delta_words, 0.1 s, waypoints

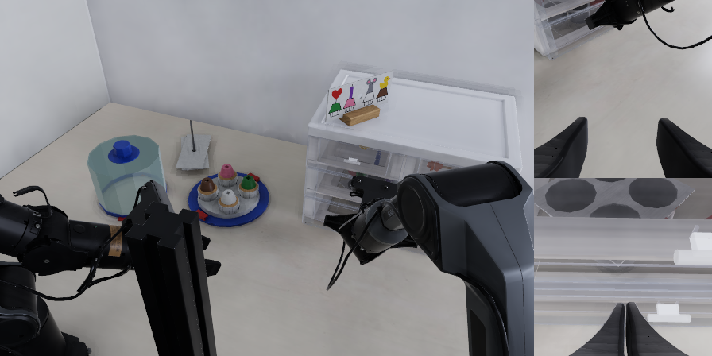R 202 612 614, 27 64 72, 94 0 -35, 0. L -91 506 452, 80 50 34, 39 0 -92, 45. Camera 657, 0 62 78, 100 0 0

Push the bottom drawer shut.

R up 1 near 2 tipaway 0 L right 0 tipaway 0 open 1
